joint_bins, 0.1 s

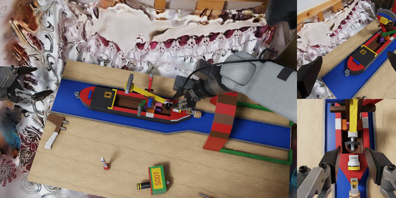R joints 53 66 -112 82 89 -16 -35, 552 -12 255, 9 47 -88, 98 -21 -1, 37. L joints 21 -14 8 -76 -57 17 62, 560 375 376, 51 -70 -50, -79 -61 6, 91. Camera 106 59 1290, 40 1 -92, 3 -100 0

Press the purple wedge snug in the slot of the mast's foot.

127 127 130 128 125 126 128 96 128 128 128 128 128 128 128 231
